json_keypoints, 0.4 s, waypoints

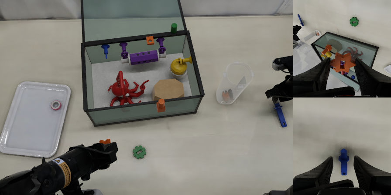R 339 -425 61, 1 3 -100, 19 -98 -3, 40. L 145 112 229, 48 -48 -73, 5 85 -53, 47. Camera 3 4 852, 40 1 -92, -2 -100 -1
{"right": {"points": [338.4, -428.7, 180.8, 333.4, -395.9, 61.6, 344.9, -454.4, 60.0]}, "left": {"points": [87.1, 169.3, 316.8, 146.8, 139.9, 211.4, 143.6, 83.2, 246.7]}}

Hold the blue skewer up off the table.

{"right": {"points": [338.8, -428.3, 163.5, 333.5, -395.7, 44.4, 345.0, -453.9, 42.8]}, "left": {"points": [87.1, 169.3, 316.7, 145.7, 120.8, 223.2, 144.7, 102.1, 234.9]}}
